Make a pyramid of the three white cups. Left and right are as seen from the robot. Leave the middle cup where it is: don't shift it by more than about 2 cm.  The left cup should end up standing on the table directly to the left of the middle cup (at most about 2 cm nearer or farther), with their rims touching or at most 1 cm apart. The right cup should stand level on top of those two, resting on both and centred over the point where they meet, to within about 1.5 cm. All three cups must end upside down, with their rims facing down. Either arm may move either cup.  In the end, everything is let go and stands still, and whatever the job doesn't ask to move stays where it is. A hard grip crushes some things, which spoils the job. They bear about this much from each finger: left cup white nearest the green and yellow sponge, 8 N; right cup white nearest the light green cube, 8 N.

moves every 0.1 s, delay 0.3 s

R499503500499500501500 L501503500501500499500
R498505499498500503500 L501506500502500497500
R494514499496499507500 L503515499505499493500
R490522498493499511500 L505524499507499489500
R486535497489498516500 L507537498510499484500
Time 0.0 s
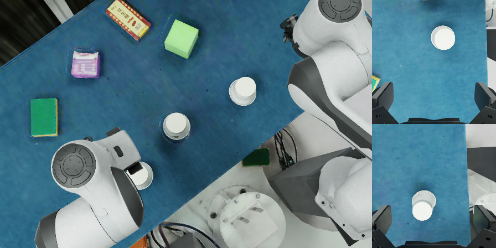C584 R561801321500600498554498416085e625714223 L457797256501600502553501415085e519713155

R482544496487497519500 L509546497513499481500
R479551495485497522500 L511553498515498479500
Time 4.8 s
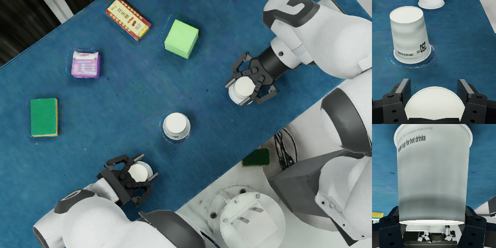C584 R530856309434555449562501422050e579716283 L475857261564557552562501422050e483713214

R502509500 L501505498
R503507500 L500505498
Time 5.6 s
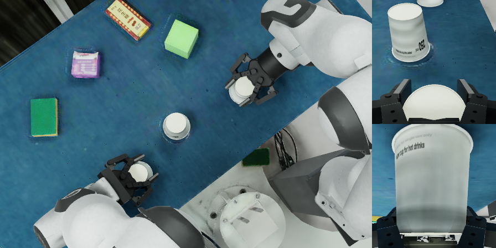C584 R530858309435556449562501422050e578717284 L475858261564557551562500422050e483714215

R502501501
R502501501
R502500501
R502500501
R502500500
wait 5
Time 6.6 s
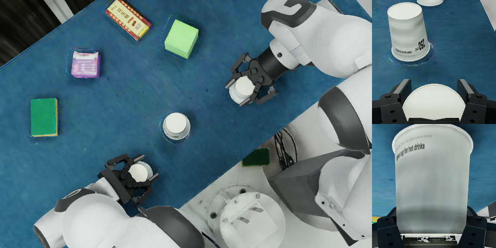C584 R530859309435557449562501422050e578717284 L475859261564557551562500422050e483714215

hold
R501494499 L500497499
R501489499 L500494499
R499474498 L502486504
R496459496 L504478508
R480442487 L510476523
R465429478498501502500 L516473539
R448433465498501502500 L522477551502500497500
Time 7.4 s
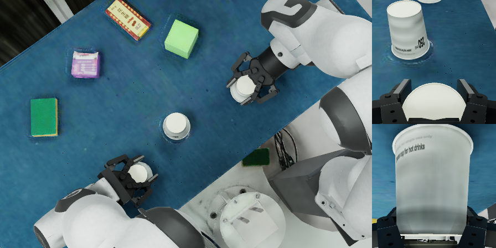C584 R531858310437559449563501422050e579716283 L475859261563559550562500421050e483713214

R438441455498500502500 L523481558502499497500
R439454451497500502500 L520489554502499498500
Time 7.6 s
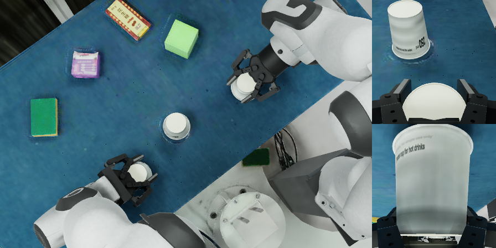C584 R529851310437559450562501422050e585713279 L476857263563560549562500421050e484712212

R443464454497500502500 L516495547
R458473464496501502500 L510500534
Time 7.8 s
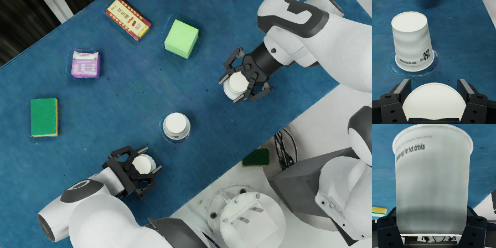C584 R523845308436559451562501421050e589710274 L478856268563560549561500421050e485712211

R470478473496501502500 L506502525500499497500
R482482482496501502500 L503503519500499497500
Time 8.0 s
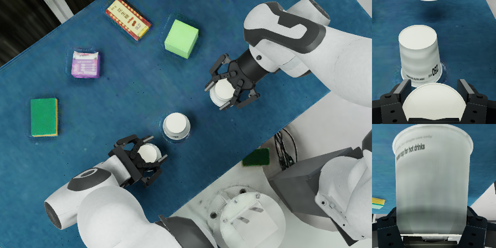C584 R514840302437560451563502422050e592708270 L481855274563559550561501421050e487712213

R488483488496501502500 L502503518501499497500
R490483490497501502500 L503501518502499497500
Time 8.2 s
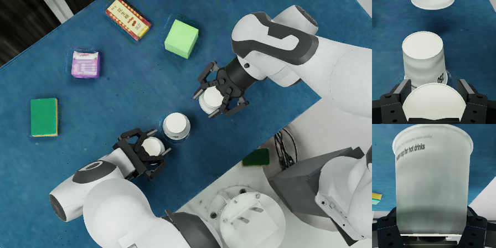C584 R508838297437560450563502422050e592708267 L483856278563560550561501421050e488713216

R490483490497501502500 L504500518503499497500
R490483490496501502500 L504496517503500497500
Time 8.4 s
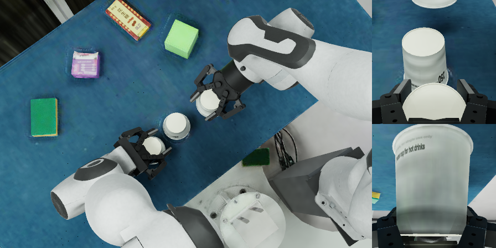C584 R507838296437560450563502422050e592708267 L483858278563560549562500421050e488714218

R490483489496501502500 L504495516504500497500
R491484489497501502500 L504494516504500497500
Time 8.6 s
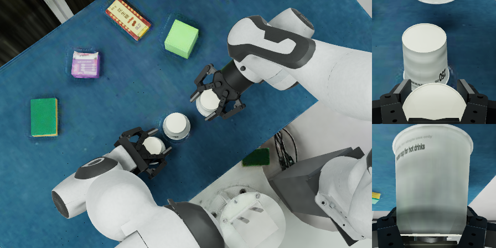C584 R507838297437560450563502422050e592708267 L483859278563561549562499422050e488714219

R494488491497500502500 L504494516504500497500
R498493493 L504494515504501497500
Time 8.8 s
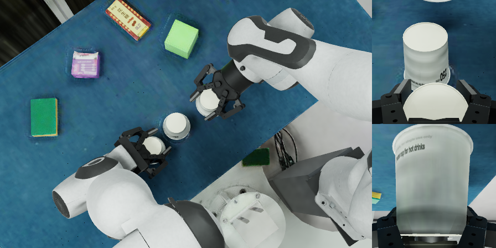C584 R506837296437559451562501422050e593708267 L483859279562561549563499422050e488715219

R501498496 L504494515503501497500
R503501499 L503495513503501497500
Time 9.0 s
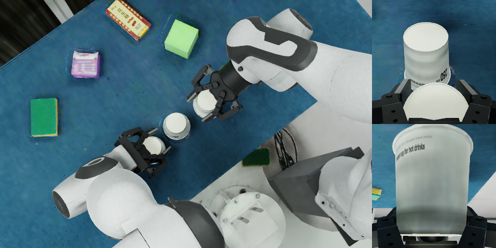C584 R504834295436558450562501421050e594707266 L483859279562561550563499422050e488715220

R502502500 L502495510
R502501502 L500496505
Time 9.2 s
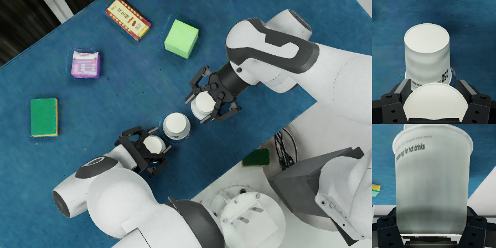C584 R504833294436558450562501422050e594707265 L484859280563560550563500422050e488715220

R501501502 L500497501
R500501502 L500497499
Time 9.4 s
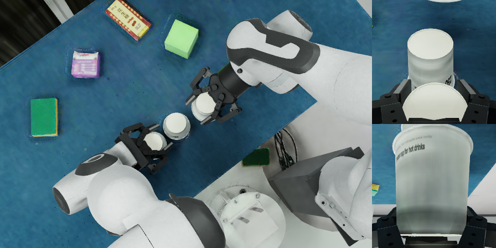C584 R504833293436557449562500422050e595707265 L484859282564558550562500422050e488715221

R500501502 L500498499
L500498499
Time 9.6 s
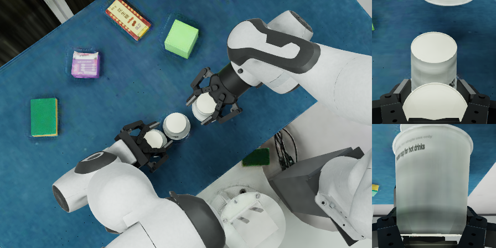C584 R505833293436557449562500421050e595707265 L484859283564558550562500421050e488716222

L500498499
L500498499
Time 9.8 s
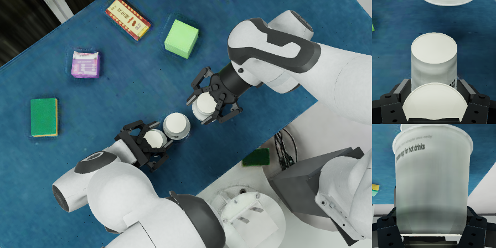C584 R505833293435557449562500421050e595707265 L484859283564557550562500421050e488716222

L500498499
L500498499
L500498499
L500498499
R497501499 L500499499
R493501498 L500501499
R484501493 L500501499500500500535
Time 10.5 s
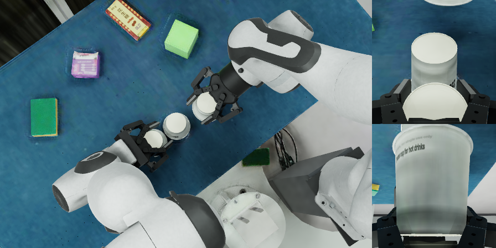C584 R505833293435557449562500421050e595707265 L484859283564557551562500421050e488716222

R475501488 L500501499500500500535
R461502480 L498498497500500500532
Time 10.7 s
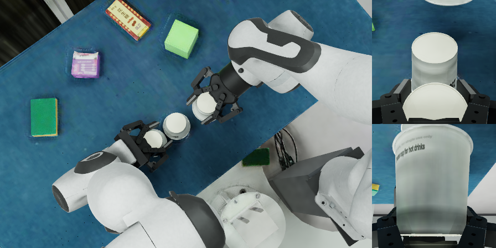C584 R505833293435557449562500422050e595707265 L484859283564557551562500421050e488716222

R452503474 L495495495500500500523
R446506472 L487485489500500500514
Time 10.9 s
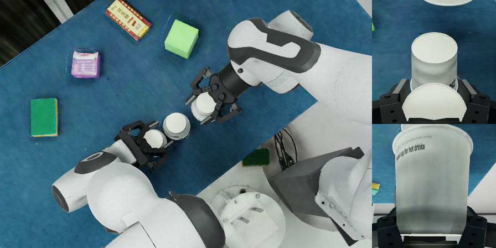C584 R503833293435556449562500421050e594707265 L484859283564557551562500421062e488716222

R444507471502500497500 L481475483500500500505
R450510476502501497500 L472462475
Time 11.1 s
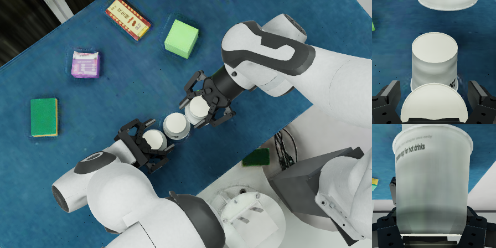C584 R499832290434555448562500422050e593707265 L484859283564557551562500422076e488716222

R457513481501502496500 L466452470
R470515489501502496500 L467451471
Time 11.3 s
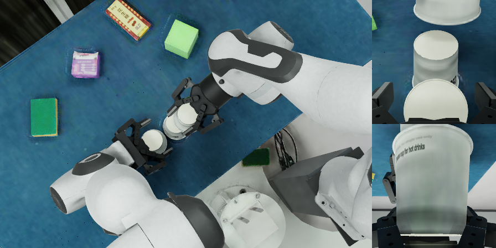C584 R489832284434554448563501422050e588708264 L481857281564558551562501421085e488715219

R480516495501502496500 L471452474
R487515499501502497500 L481463480
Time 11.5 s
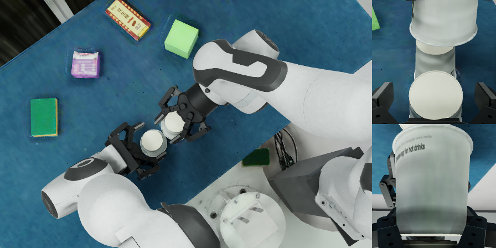C584 R484832281435555448563502423050e585709264 L477854278564558550561500421085e487713215

R490515500501503497500 L489474486
R492513499501502498500 L497485491
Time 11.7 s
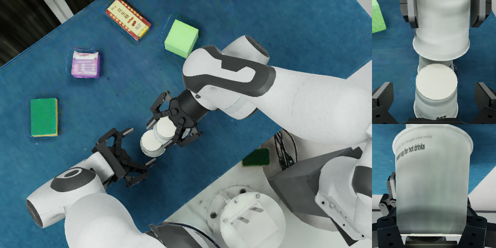C584 R480834278435555447564501423050e582710264 L471847274564558551562501421085e485710206

R492512498 L501493494
R493509498 L502498496
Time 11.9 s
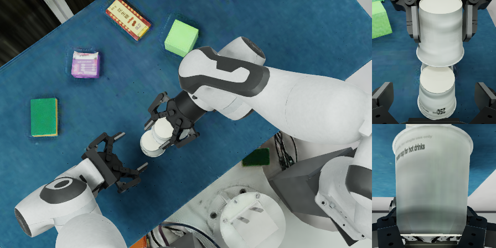C584 R479836278435555448563500422050e580710265 L467840271563557552563502422085e485708198

R493506498 L501500496
R494504498 L500500496
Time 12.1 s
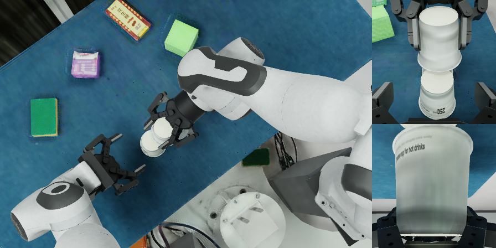C584 R479837278435555448563500422050e579711265 L467839270563557553563502422085e485708195

R494503498 L499500498
R495503498
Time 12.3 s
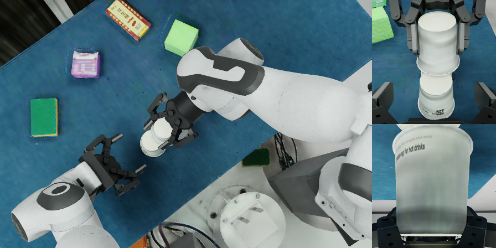C584 R479838278435555448563499422050e578711265 L467839270564556553563502422085e485708195

R497503499
R499502500
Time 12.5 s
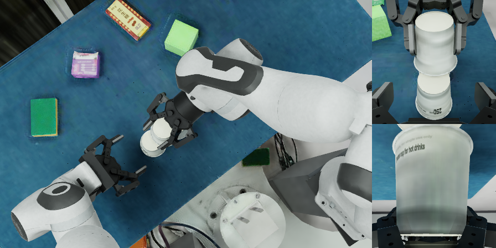C584 R478838278435555448562500422050e577711265 L468839269564557551562500422085e485708194

hold
hold
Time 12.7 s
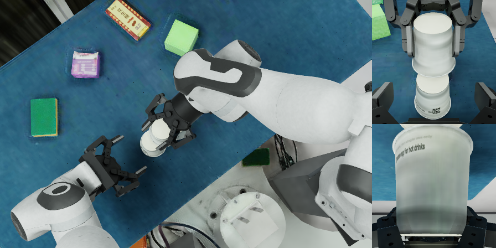C584 R477839278435556449562500422050e577712265 L468839269564557551562500422085e485708194

hold
hold
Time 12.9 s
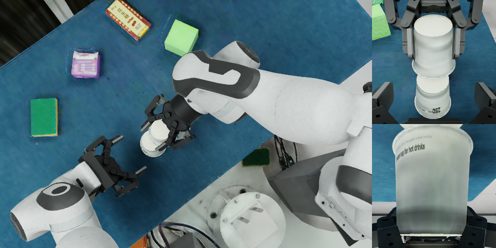C584 R477839278436557449562500422050e577712265 L467839269564557551562500422085e485707194

hold
hold
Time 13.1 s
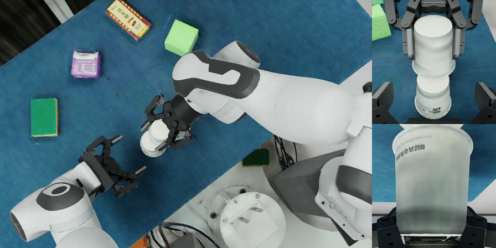C584 R477839278436557449562500422050e577712265 L467839269564557551562500422085e485707194

hold
R501500500500500500535
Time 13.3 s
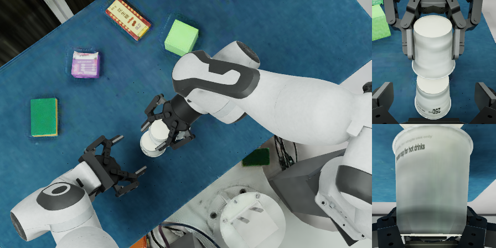C584 R477839278436557449562500422050e577712265 L468839269564557551562500422085e485707194

R500500500500500500535
R503497502500500500531
R505494504500500500522
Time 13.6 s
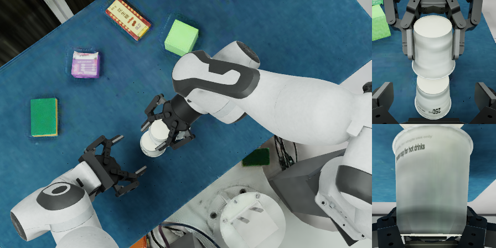C584 R477839278436557449562500422054e577712265 L468838269564557551562500422085e485707194

R512485509500500500513
R519477513500500500505
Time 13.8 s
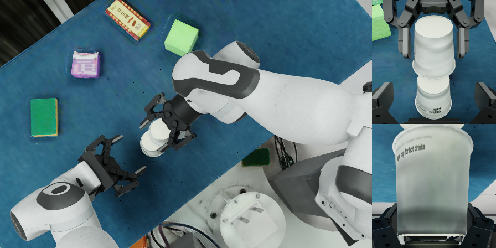C584 R477839278436557449562500422067e577712265 L467839269564557551562500422085e486707194

R529464519
R537454521
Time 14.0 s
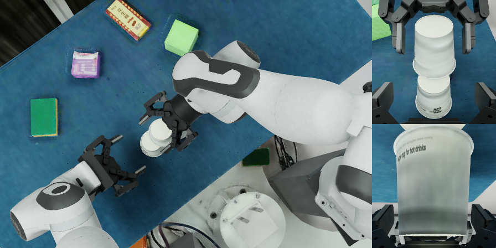C584 R477839278435557449562501422082e577712265 L467839269564557551562500422085e486707194

R540452518
R540453513
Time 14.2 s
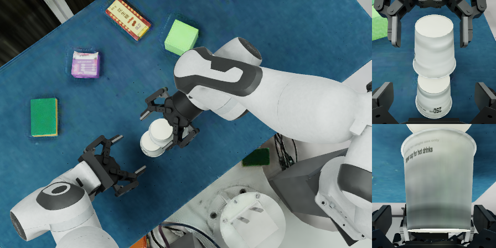C584 R478837281436558450562501421085e579711265 L467839269564557551562500422085e486707194

R534464504497499501500
R528473498497498501500
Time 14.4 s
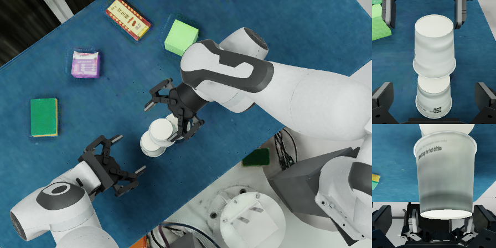C584 R482832286436559451561501421085e584709265 L467839269564557551562500422085e486707194

R520484492497498500500
R516491490498497500500
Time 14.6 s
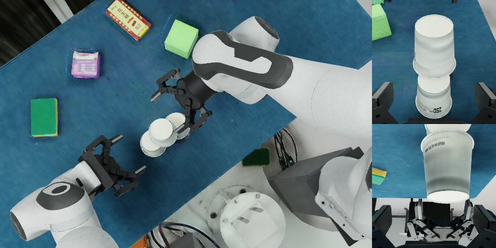C584 R486826290435558452561502420085e590708264 L467839269564557551562500422085e486707194

R513495489498497499500
R512496490498497499500
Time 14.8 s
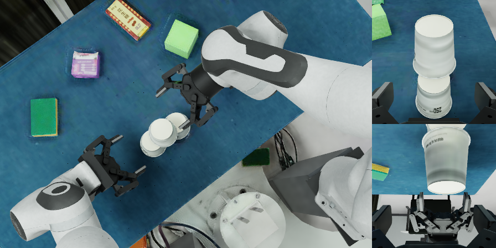C584 R488823292434558452560502420085e594707262 L467839269564557551562500422085e486707194

R511495491498497500500
R510495491498498500500
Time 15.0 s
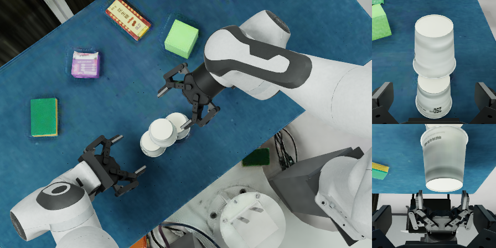C584 R489822292434558452560502420085e595707262 L467839269564557551562500422085e486707194

R509495493
R507495496
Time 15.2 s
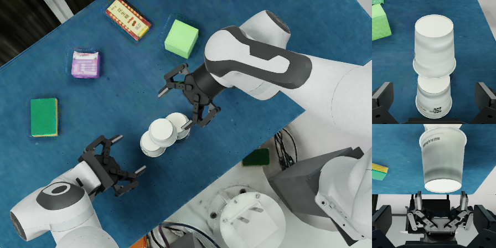C584 R489822291435558451561502420085e596706262 L467839269564557551562500422085e486707194

R504497498
R502498500
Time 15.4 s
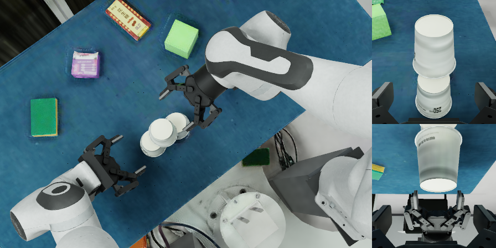C584 R490822290435558450561501421085e596706262 L467839269564557551562500422085e485707194

hold
hold
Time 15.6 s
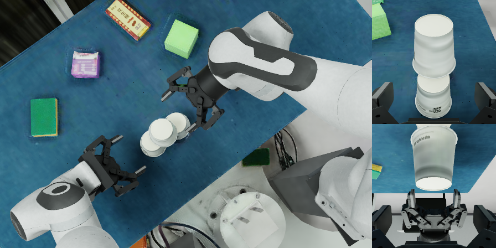C584 R492821289435557450562501421085e598706261 L467839269564558551562500422085e485707194

R498502501
R498502501
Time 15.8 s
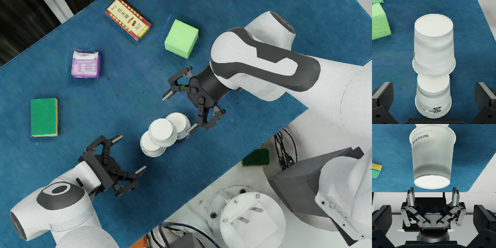C584 R492821289435557450562501421085e599706261 L467839269564558551562500422085e485707194

R498502501
R498502501
R498502501
R498502501
R498502501
R498502501
R498501501
R498501501
R498500501
R498499501
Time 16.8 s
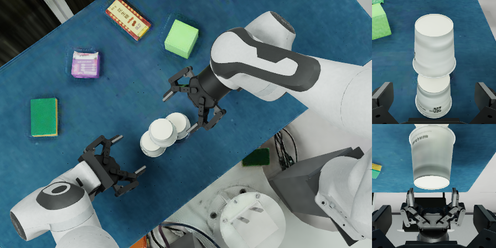C584 R492821289435557450562500421085e599706261 L467839269564558551562500422085e485707194

R498499501
hold
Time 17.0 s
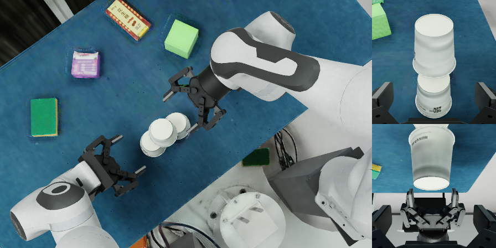C584 R492821289435557450562500421085e598706261 L467839269564558551562500422085e485707194

hold
hold
hold
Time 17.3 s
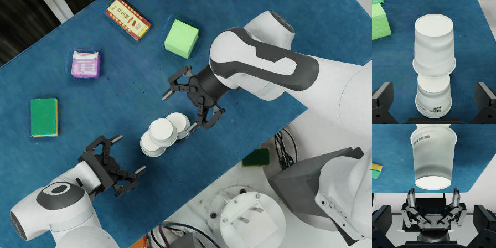C584 R492821289435557450562501421085e598706261 L467839269564558551562500422085e485707194

done
